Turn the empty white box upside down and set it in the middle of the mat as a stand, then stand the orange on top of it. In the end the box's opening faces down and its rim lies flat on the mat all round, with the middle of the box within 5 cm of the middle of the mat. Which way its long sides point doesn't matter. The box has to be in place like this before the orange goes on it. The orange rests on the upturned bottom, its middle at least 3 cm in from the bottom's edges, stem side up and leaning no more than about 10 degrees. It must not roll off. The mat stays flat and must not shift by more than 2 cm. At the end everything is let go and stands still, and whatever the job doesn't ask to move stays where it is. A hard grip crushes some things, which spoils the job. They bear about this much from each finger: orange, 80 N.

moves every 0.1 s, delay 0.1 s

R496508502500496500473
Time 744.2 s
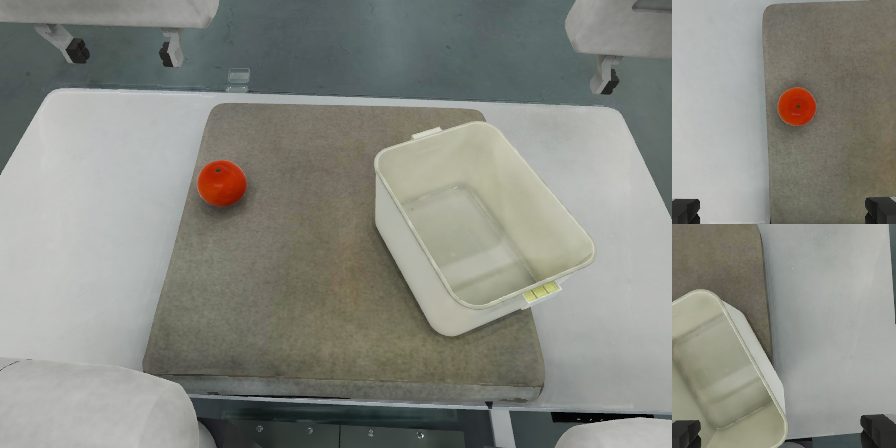C557 R575566336499600499600501491078e567509216 L451567345501600498600499494079e442510227

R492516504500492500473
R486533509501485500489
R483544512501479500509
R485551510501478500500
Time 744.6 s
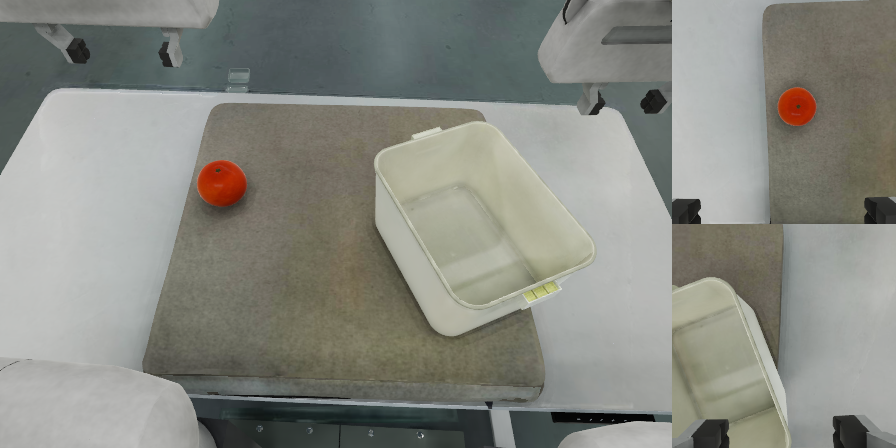C557 R569578338499600499599501514052e569508220 L451567345501600498600499494078e442510227

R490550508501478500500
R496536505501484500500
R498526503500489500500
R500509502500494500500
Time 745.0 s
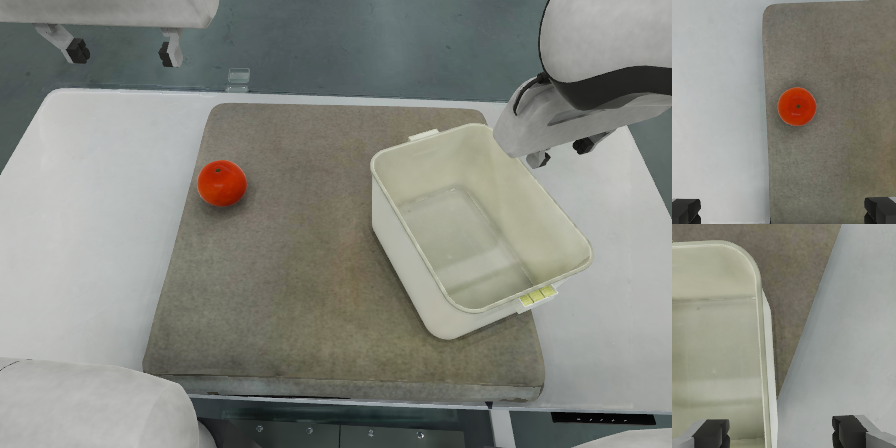C557 R566595340500600500592500538050e572505226 L451567345501600498600499494078e442510227

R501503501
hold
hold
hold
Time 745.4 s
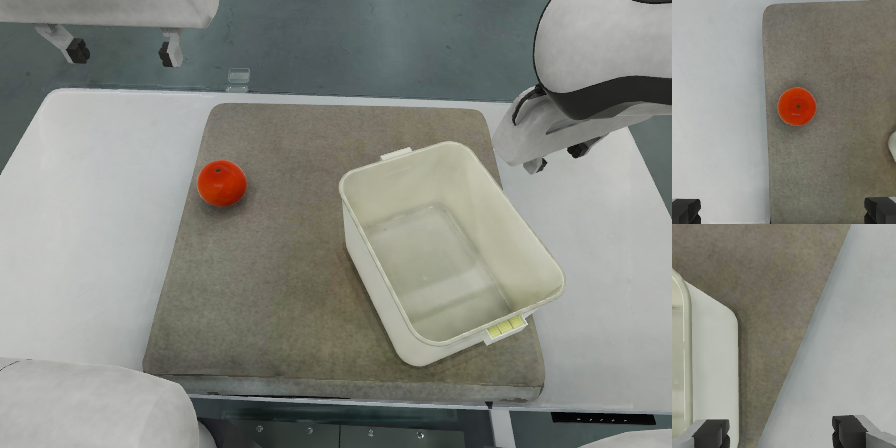C557 R566596340499600500592501539050e572505227 L451567345501600498600499494078e442510227

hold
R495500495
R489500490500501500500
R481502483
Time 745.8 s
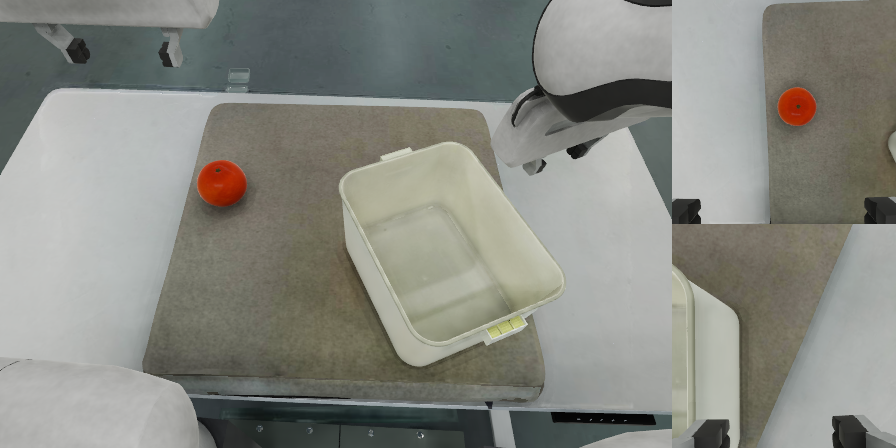C557 R565596339500600500592500539050e573506225 L451567345501600498600499494078e442510227

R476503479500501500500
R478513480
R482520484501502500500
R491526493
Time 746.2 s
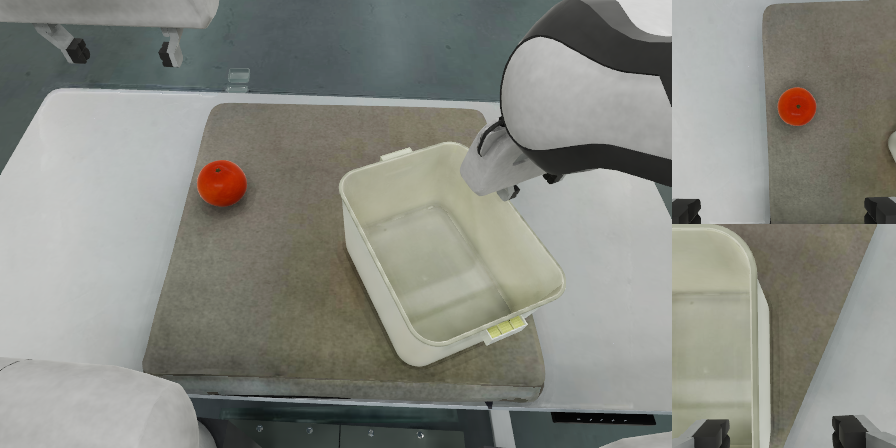C557 R556600331500600500593500538050e573508220 L451567345501600498600499494078e442510227

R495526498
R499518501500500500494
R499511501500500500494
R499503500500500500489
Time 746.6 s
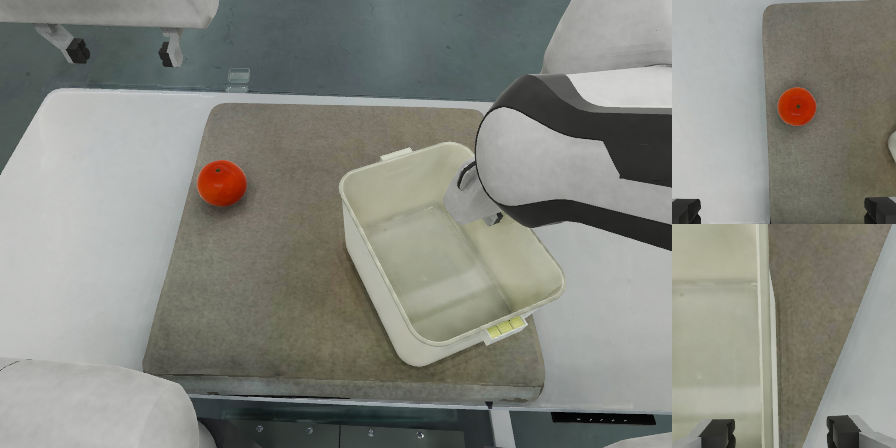C557 R555608330500600500593500537041e573507223 L451567345501600498600499494078e442510227

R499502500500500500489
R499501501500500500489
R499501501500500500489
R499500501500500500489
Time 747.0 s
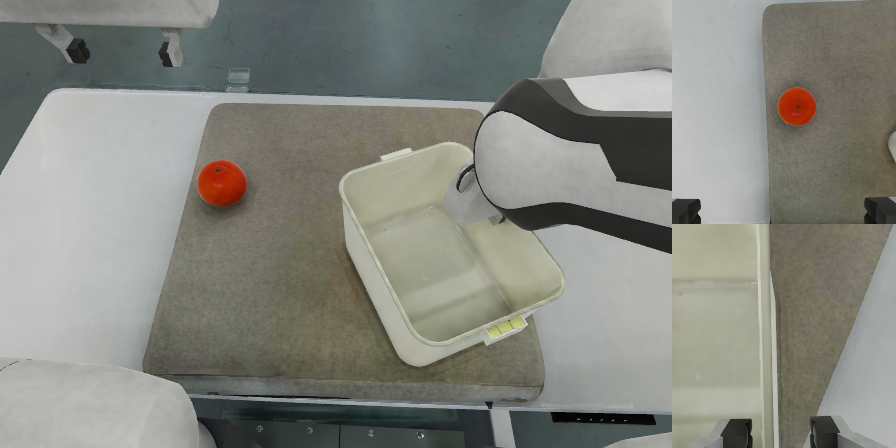C557 R555609330500600500593500538014e573507223 L451567345501600498600499494078e442510227

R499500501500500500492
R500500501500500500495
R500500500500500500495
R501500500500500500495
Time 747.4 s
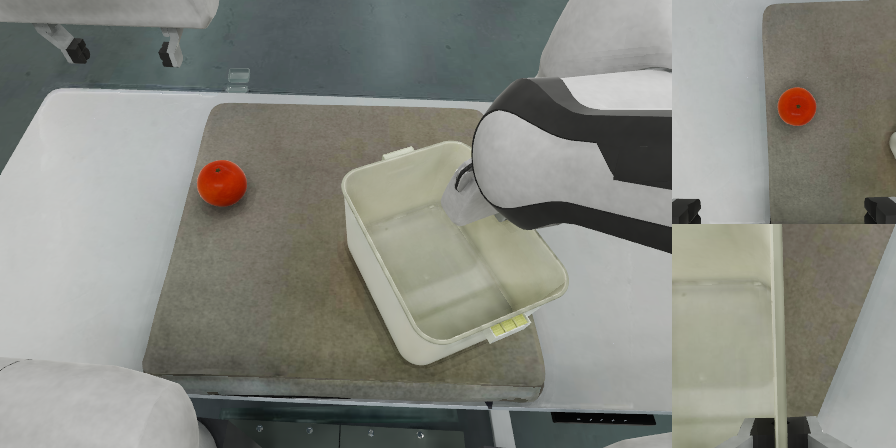C557 R555608330500600500593500538005e573506223 L451567345501600498600499494078e442510227

R501500500500500500495
R501500500500500500495
R498499503500503500504
R496499506500505500500
R491499514500511500500
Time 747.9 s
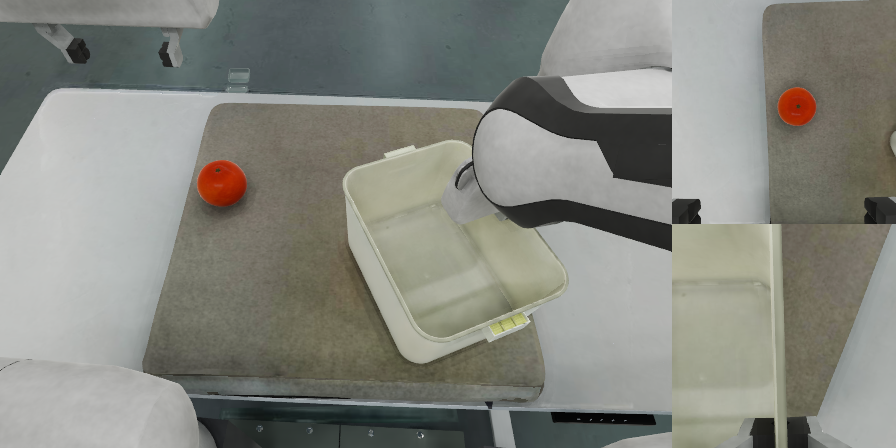C557 R555608331500600500594500534005e572506226 L451567345501600498600499494078e442510227

R488500520500515500500
R485500523500517500500
R484500522500518500500
R483500521500517500500
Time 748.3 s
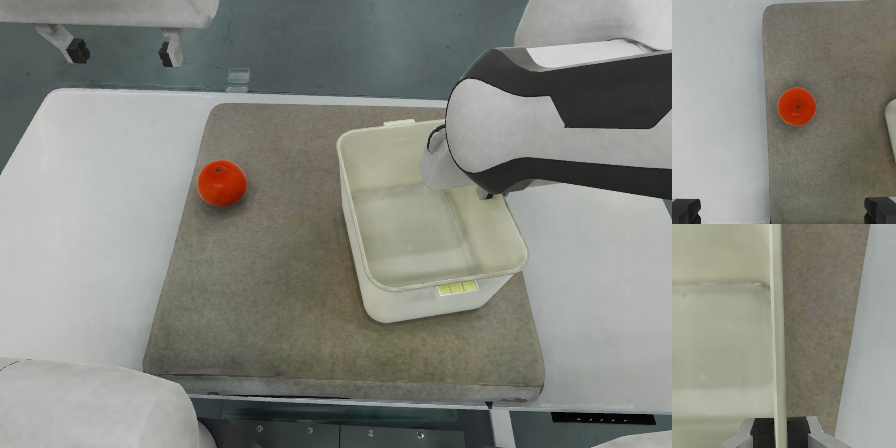C557 R549608339500600500600500510005e569503235 L451567345501600498600499494078e442510227

R483500521500516500500
R487500516500511500500
R492500510500507500500
R497500503500504500500
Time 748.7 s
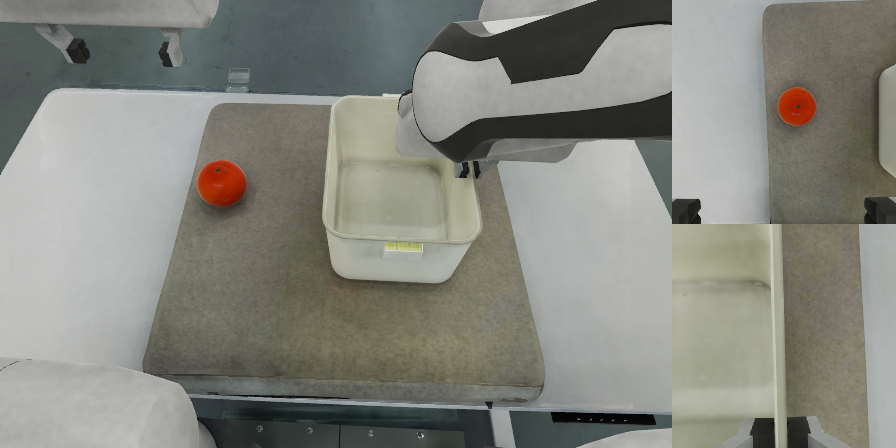C557 R544608346500600500600500493005e566502242 L451567345501600498600499494078e442510227

hold
hold
hold
R499500500500500500540 L502502500499499499460
R499500500500500500540 L503503500499497498460
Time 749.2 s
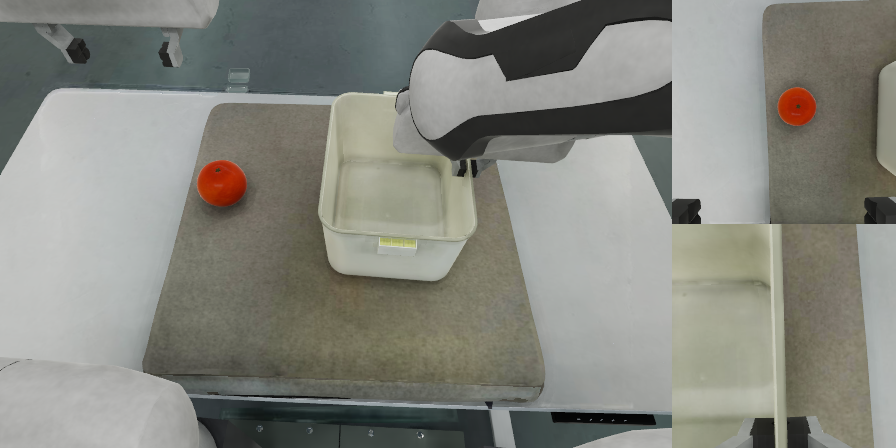C557 R544608346500600500600500491016e566501243 L451567345502600498600498494062e442510227

R499500500500500500540 L507507502497493495460
R500500500500500500540 L510510503496491492460
R500496500500500500525 L514515504494487489481
R500492500500500500509 L517517504494484488500
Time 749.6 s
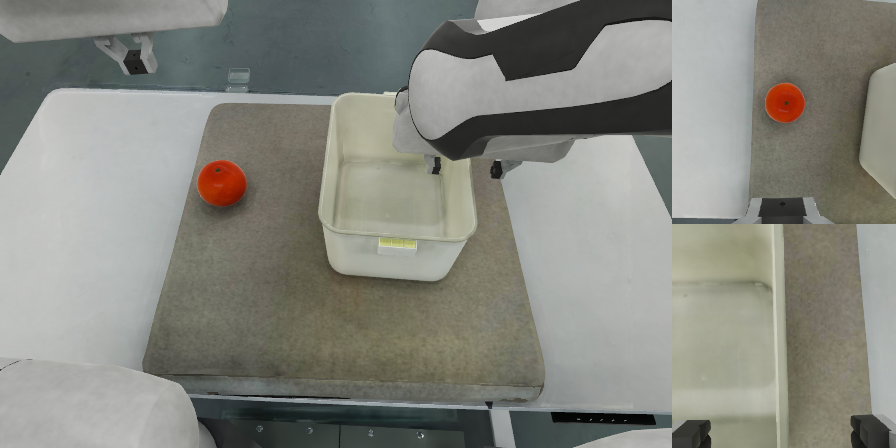C557 R544608346500600500600500491080e566502242 L455571345513599492599488509000e442508230

R503482499501498502500 L521521504493482486500
R506475498503495503500 L523524504492481484500
R513475497507489506500 L524527505491480484500
R517479497510484509500 L525527506492480484500
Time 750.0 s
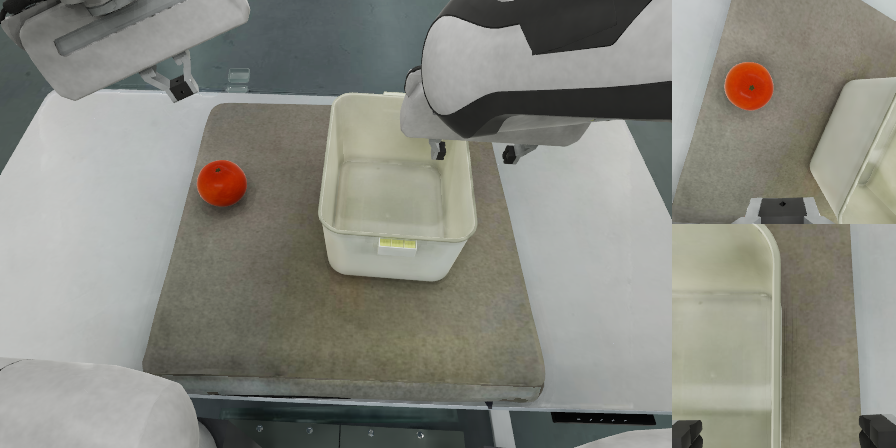C557 R546599347496600506600504500077e569503235 L464581347538592488587470539000e442506236

R524491497514479514500 L526527506492480484500
R526498497517474516500 L525527505492480484500
R522512497520471518500 L523527505492481484500
R517519498521470518500 L524527505492480485500
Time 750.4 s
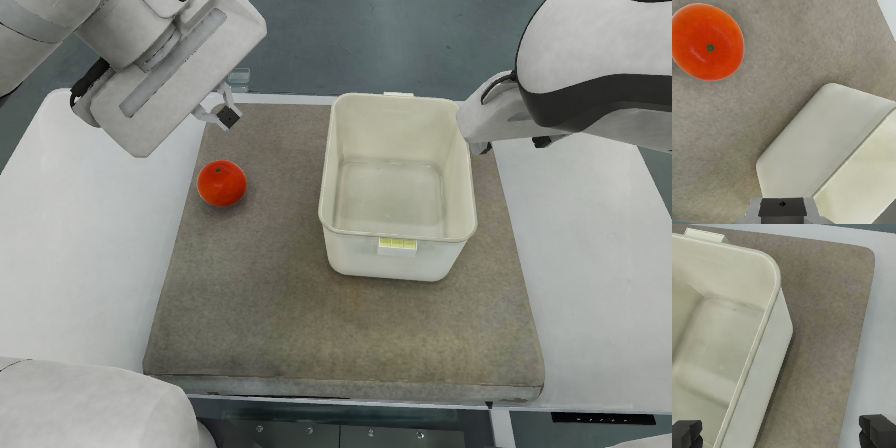C557 R556597346470593523590520538077e580506227 L475592349561579492562459567000e441504243

R509526500521468519500 L523528505492480485500
R506529501523466520500e562509526 L523528505493481485500
R500532501524464522500e565513537 L522528505494484487500
R496536501526462523500e565516547 L520528504494485488500
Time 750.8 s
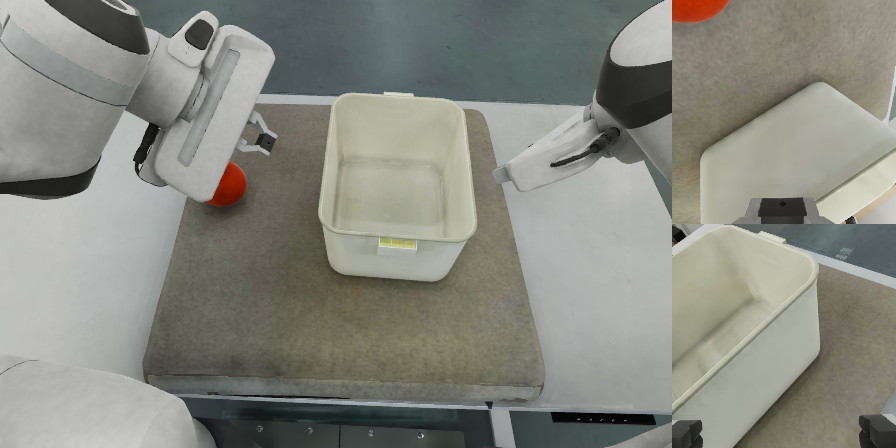C557 R558605346442577527563522574077e598509232 L484604350577563503532458585000e441502252

R491536501526463523500e561519554 L517526504495487490500
R489535502525464523500e555521560 L513524503497489491500
R488531502522469520500e545521556 L510517503497491493500
R489526502518475516500e536521549 L507514502498493495500
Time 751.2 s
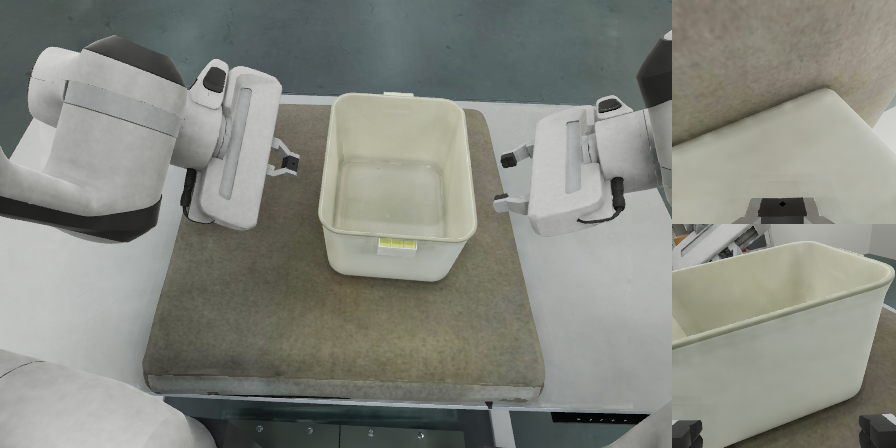C557 R555615346417554515523509597077e614514245 L490613351584553512511462592000e442501262

R493517502511485510500e524516532 L504509501499496497500
R496507501504493505500 L503507500499497498500
R499501498501496502500 L501503501
R499501498
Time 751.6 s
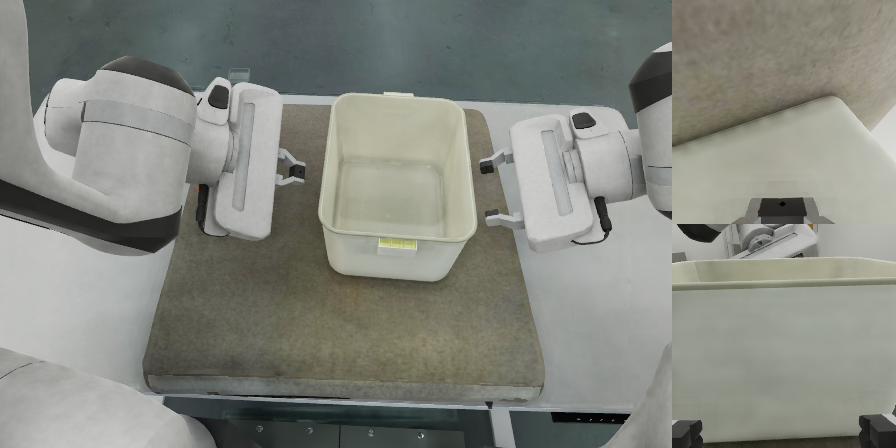C557 R553619346410544507508500600077e621519256 L491616351585551515506463593000e443501266

hold
R498500499
hold
hold
hold
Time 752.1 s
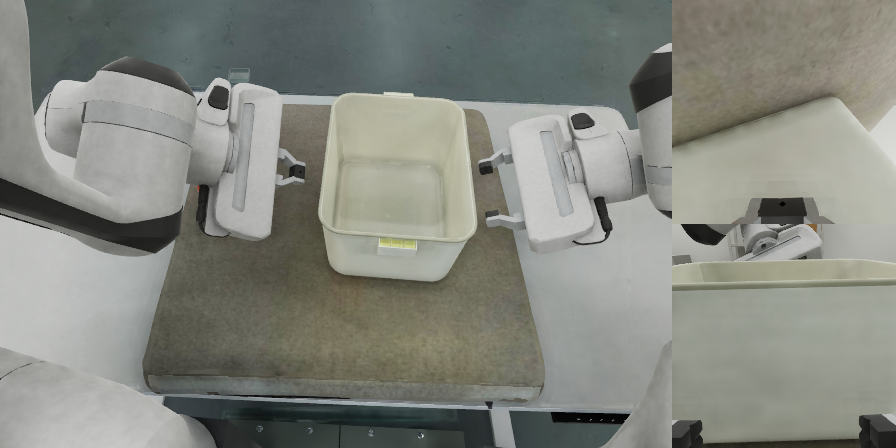C557 R553619346410543507508500600077e622519256 L491616351585551515506463593000e444501267

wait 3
R495504500 L505508499
R489508500 L510515499
R483510501 L517518499
R481508502 L520514500
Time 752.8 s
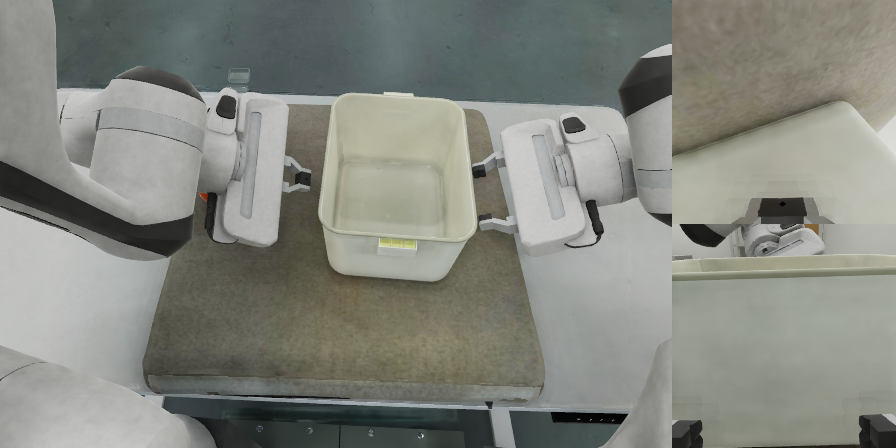C557 R549622346410543506507501600077e623521259 L495621351585550515506463593000e445501271

R487504502 L516506499
R492501502 L509502499
R496500501 L504499500
R495500501 L504499500
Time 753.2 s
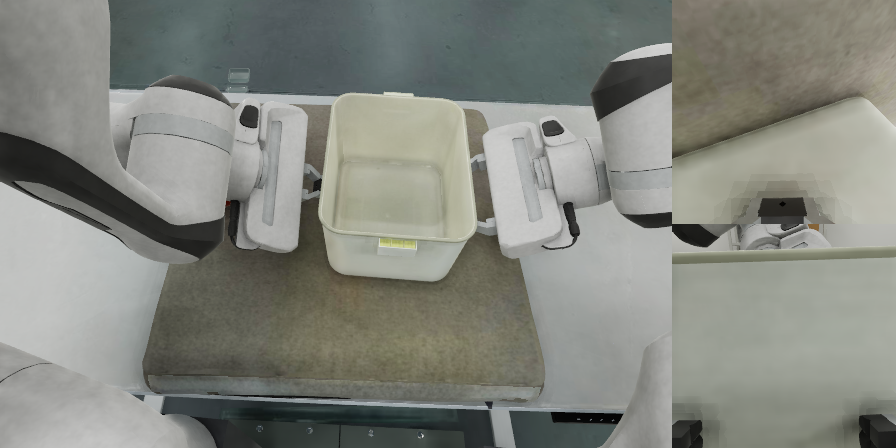C557 R545623347410543506507501600077e624522263 L500623351585550515505463593000e448502275

R495500501 L505499499
R494500501 L506499499
R494500500 L506499498
R494499500 L506499498
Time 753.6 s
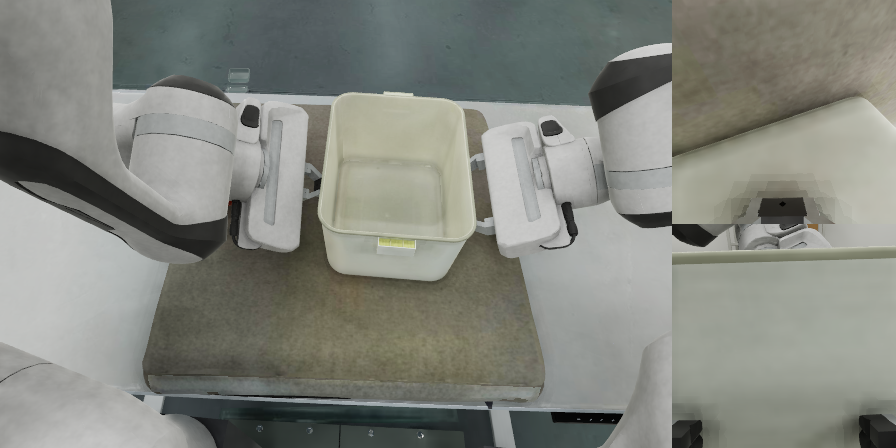C557 R545623347410544506508501600077e624522263 L500623351585551516505463593000e448502275

R494499500 L506499498
R494499500 L506499498
R494499500 L506499498
R494499500 L506499498
R494499500 L506499498
R494499500 L506499498
R494499500 L506499498
R494499500 L506499498
R494499500 L506499498
R494499500 L506499498
R494499500 L506499498
R493495500 L508495497
R491491500 L509491497
R491482500498501500500 L509482497498501499500
R491476499496500500500 L509475495495502499500
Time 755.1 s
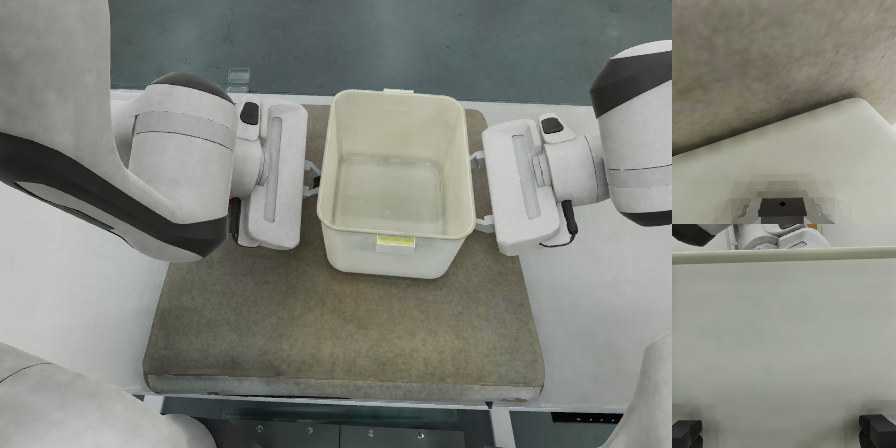C557 R544620347410544507509501600077e623521261 L499621352584551517504463593000e447501272

R490470499491499501500 L508469494490503499500
R488467499487499502500 L507466494486503500500
R487464500482499503500 L506464495481503499500
R487463500478500504500 L505463495477503498500
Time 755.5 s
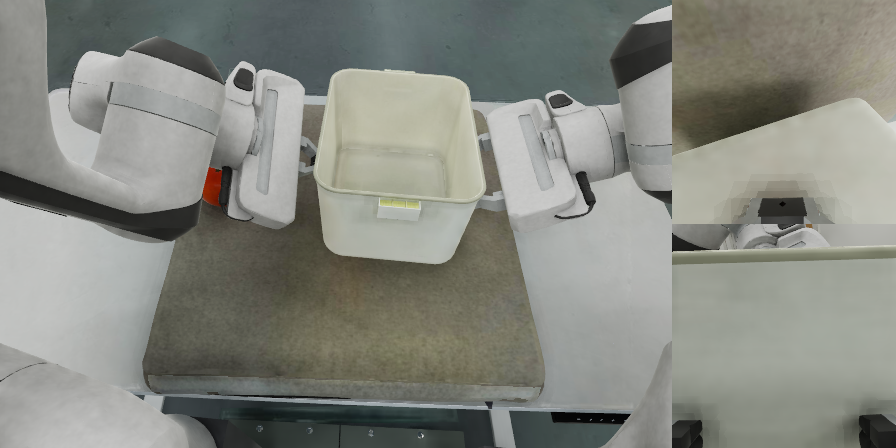C557 R543608347409542500509520598077e618517256 L498608352584554507504481598000e443501263

R486464500473501507500 L505464495471503495500
R485467501470502508500 L504465496467502494500
R484472501467504510500 L503470496465501492500
R483476503465505511500 L503474497463500490500
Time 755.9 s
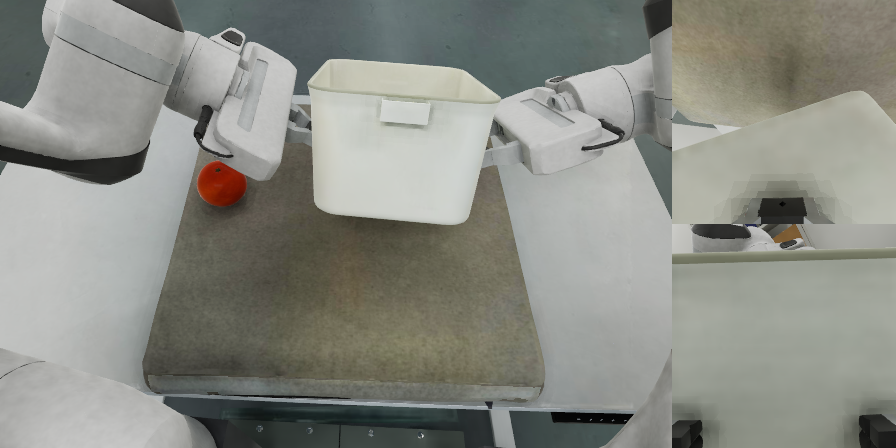C557 R541594347405528487507562578077e615514256 L496595352589544485503527596000e442501264

R483484502465508511500 L502482497463496488500
R483490502466510511500 L502487498463494488500
R482496500466513509500 L502493497463489488500
R482500500465514508500 L502495497464487489500
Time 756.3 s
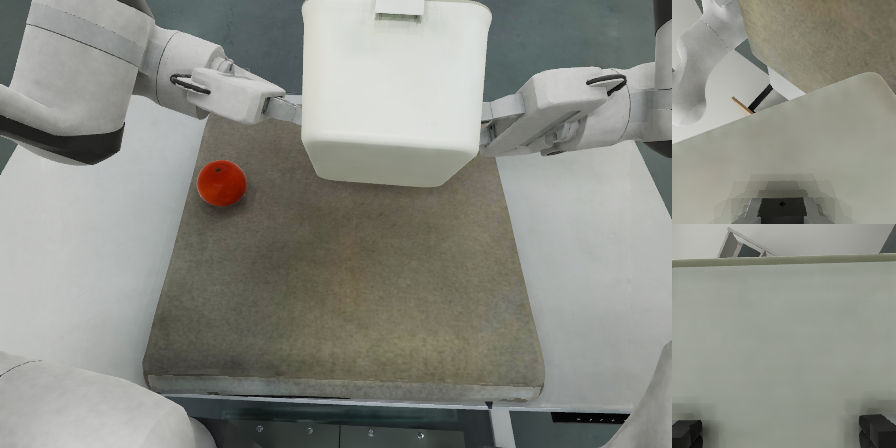C557 R537589348400505494503594534077e614514258 L494590352597516479502574567000e442501272

R482501500465515505500 L501498496465484491500
R482500499465516504500 L502497497464483493500
R483499498465516501500 L501496497464482496500
R484499497465515499500 L500495496465482499500
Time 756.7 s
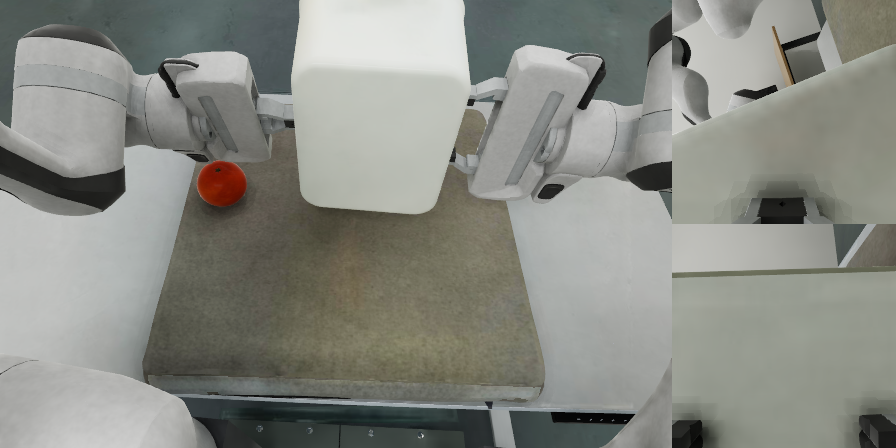C557 R534590348402501518497598480077e612513252 L491591353600500503499598518000e441502269

R484499497465513497500 L500496495465482503500
R484499497464512495500 L500496495465483505500
R486499497464509494500 L501496495466485507500
R486499496464507494500 L502497496466487508500
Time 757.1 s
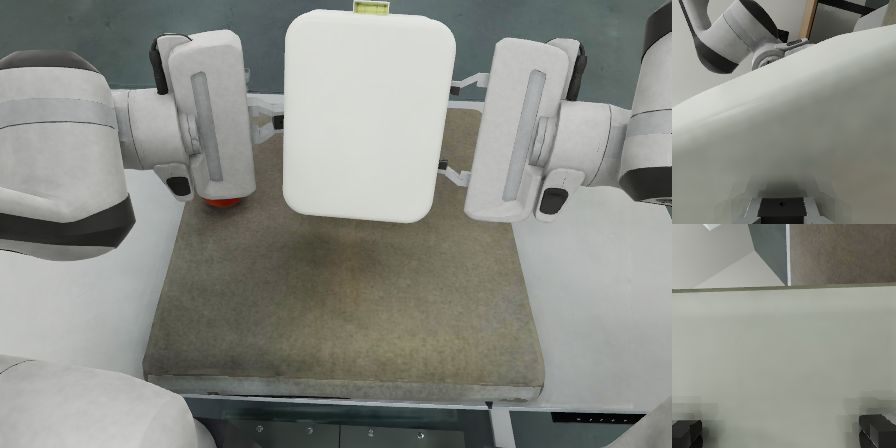C557 R531590349407520531493573432077e609511243 L487591352595515528495594465000e439502251

R487501496466504495500 L503498496467491508500
R487502496467502496500 L504499496468495508500
R487503497473500497500e475488506 L505500496473498506500
R488502498479499498500e477489508 L506500497479500505500
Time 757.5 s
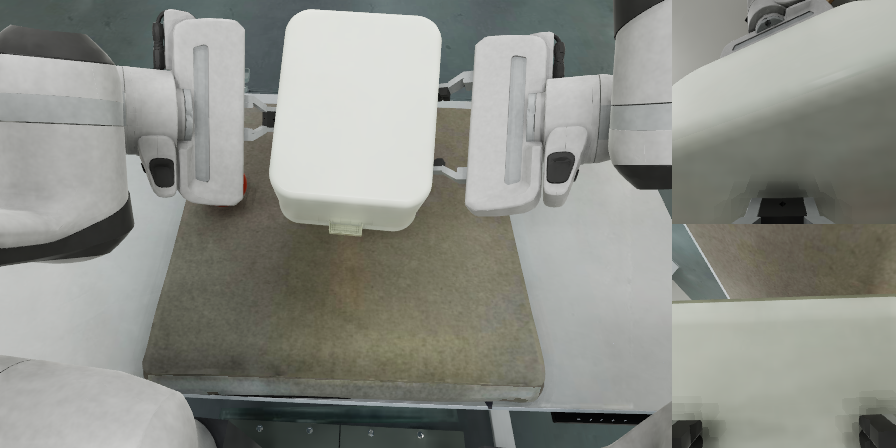C557 R529591348411539524490535407077e603509241 L485592352588539528493567426000e440504240

R489501496486498500500 L507499496486501502500
R489500496491498500500 L508499497491502502500
R490499496495498501500 L508498497496502500500
R490500497 L509498497
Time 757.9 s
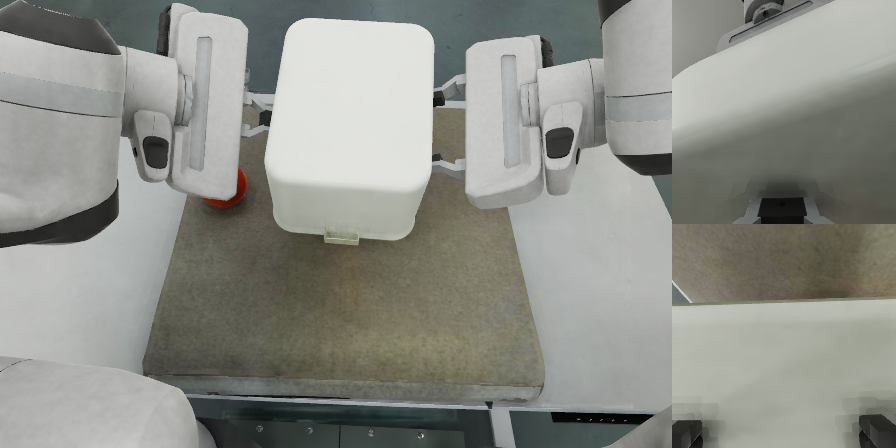C557 R529592348411542518490521403077e599507243 L484592352586545523492556418000e441504240

R490499497 L509497497
R490500497 L509498497
R490500497 L509497497
R490500497 L509497497
R490499497 L509497497
R490499497 L509497497
R490499497 L509497497
R490499496 L509497497
R490499496 L509497497
R490499496 L509497497
R490499496 L509497497
R490505496497498500500 L509503497496502500500
R490511496494498500500 L509509497493501500500
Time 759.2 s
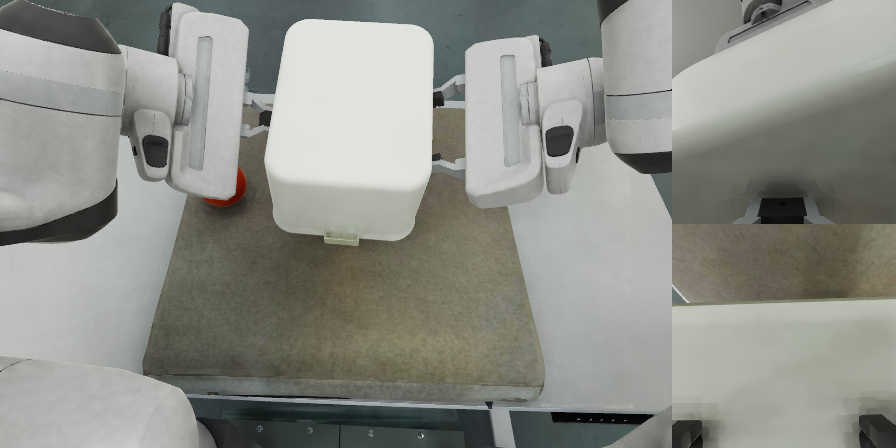C557 R529592348411542518490520402077e597506245 L484593352586546522492555417000e442504242

R491522497489498500500 L509520497489502501500
R490528498487498501500 L509526499487502501500
R490530499489498501500 L509528499489502501500
R490528499492498502500 L508525500491501500500
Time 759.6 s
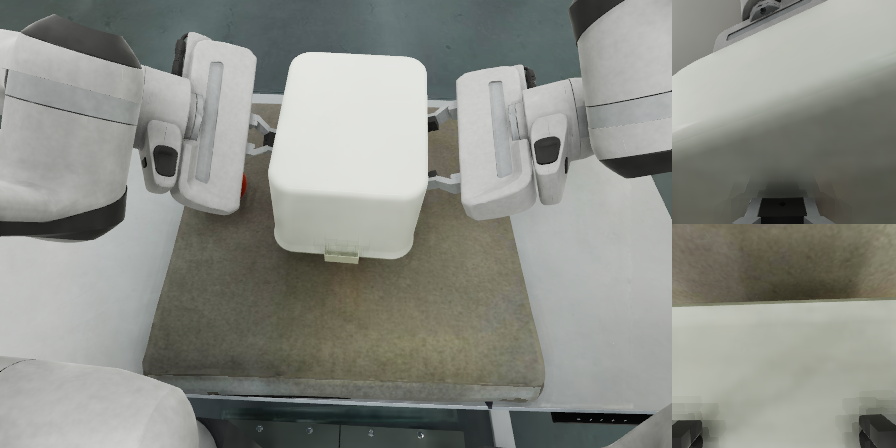C557 R529603348411545510490504401077e591504253 L484605351585551514491541409000e443502252

R490524498496499502500 L508520499496501499500
R490521498 L509518500
R490516498 L509514500
R490512498 L509511499
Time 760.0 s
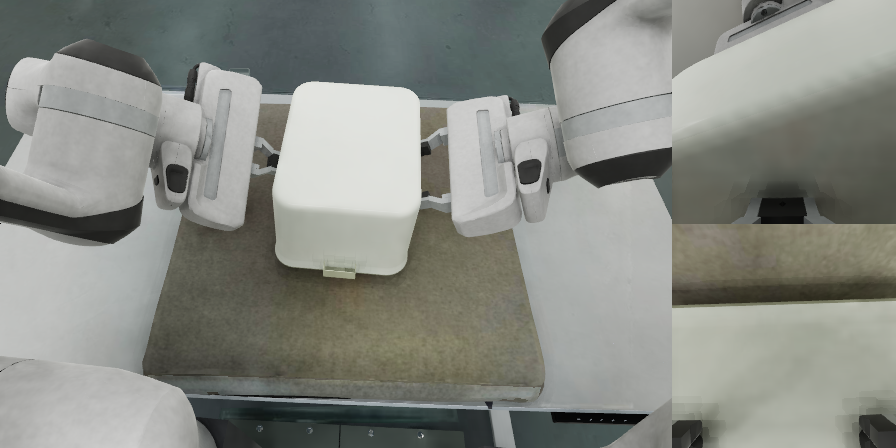C557 R529613348411545509490500401077e583502263 L484614351585551512491538408000e444501262

R490507498 L509505499
R490504498 L509502499
R490501498 L509500499
R490502498 L509500499
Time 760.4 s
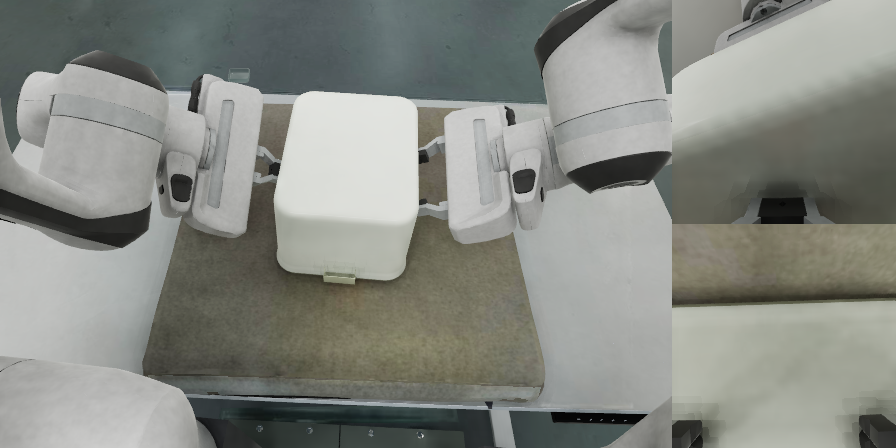C557 R529615348411545509490500401077e579502266 L484616352585551513491538408000e444501266

R495502497 L503500499
R501501497 L498499500
R504499497 L494498500
R508499498 L491498501
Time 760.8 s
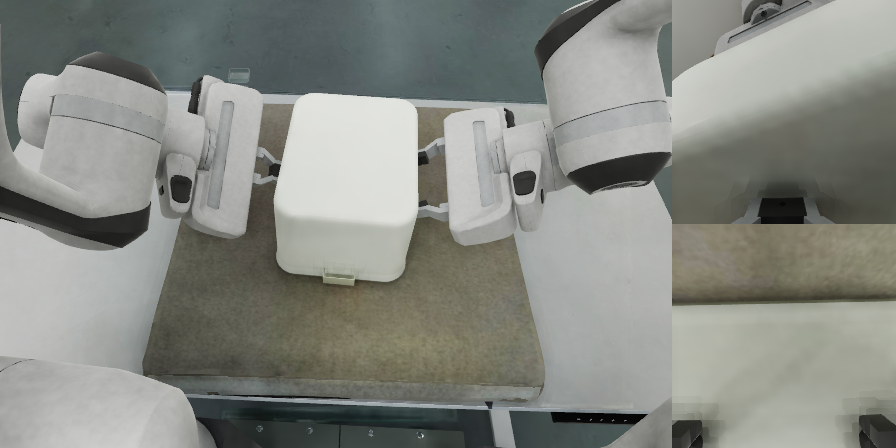C557 R529616347411544508491500400077e579502266 L483616352586550512491538408000e444501267

R507500499 L493499500
R502501498 L498499499
R499501499
hold
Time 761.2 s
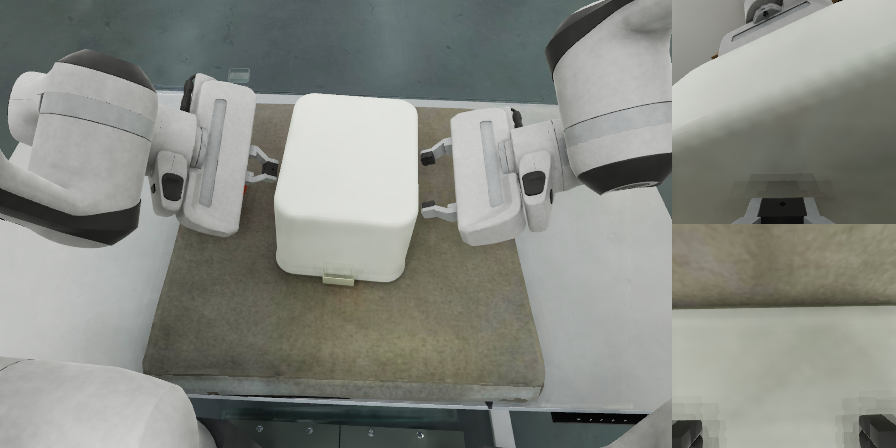C557 R531615347410544508491500400077e580502266 L482616352586550512491538408000e444501266

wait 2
R503499499 L498497499502502502540
R506497499 L496494500505505503540
R513491498 L490489501512510505540
R517486498 L486485501518514507540
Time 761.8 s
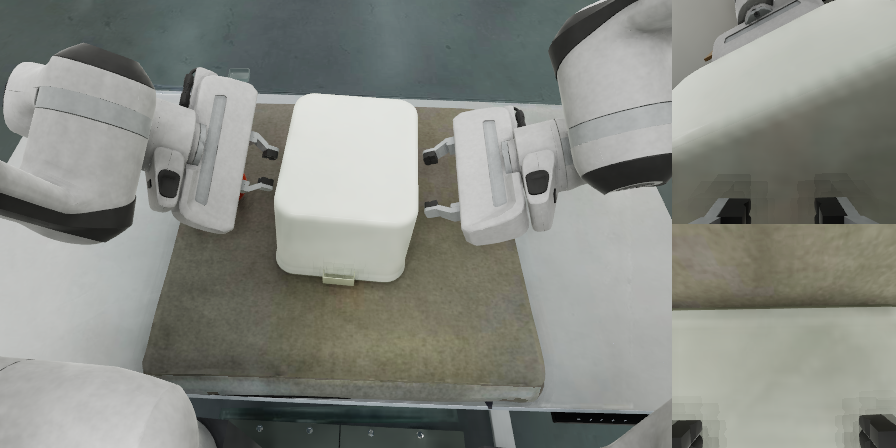C557 R533614347411544508491500400077e583503263 L480614352584553509481546413046e443501263

R521484497 L480482502525521508533
R521485497 L477482502529526510518
R520486497 L473486505531531511500
R518486497 L473487505534535511500
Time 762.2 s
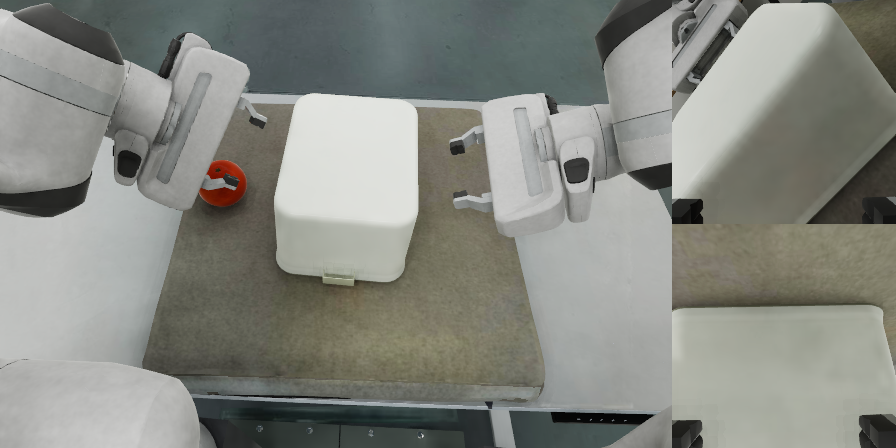C557 R542607347411544508491500400077e590503255 L471607353577563503445570454076e443501258

R513490497 L472491505533537509500
R508494498 L471494505532538508500
R502498499 L470500506530540507500
L470503508529541507500
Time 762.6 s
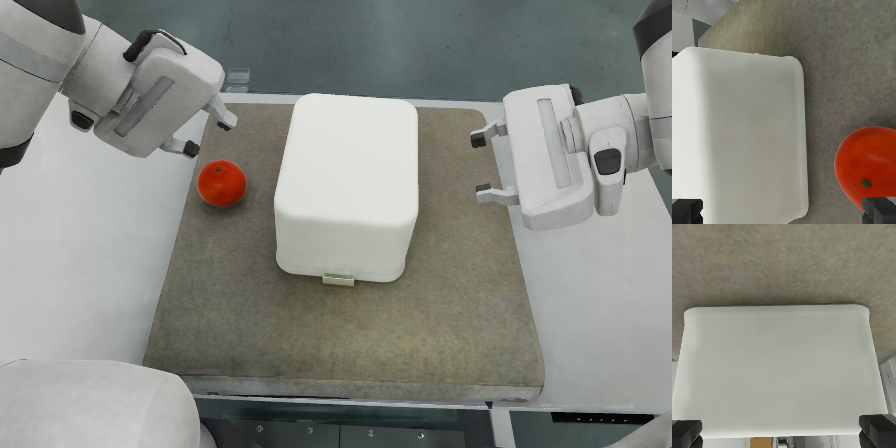C557 R546605346411544508491500400077e593504251 L459604356567574495431565530076e441501259

L473511508528541504500
L477516508528541501500
L485521505527538497500
L493514504517522497500
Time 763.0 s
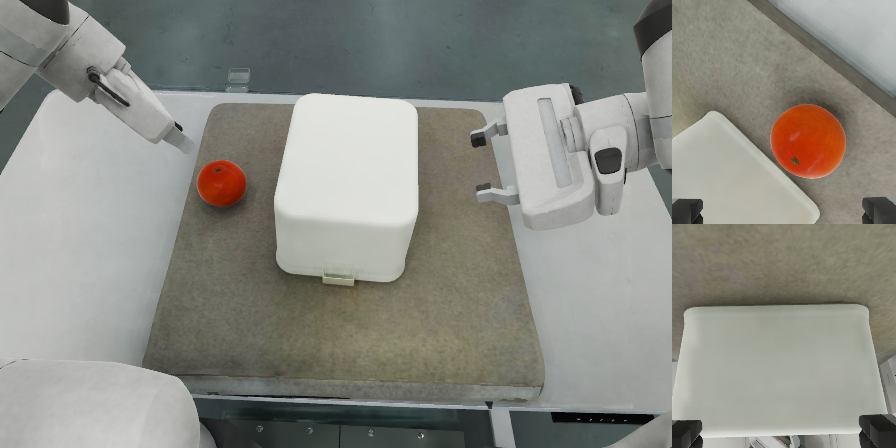C557 R546604346411544508491500400077e593504251 L450609359560579489467537587076e440501266

L497515502519523496500
L499515502525531496500
L500519501524531495500
L501513501516521496500
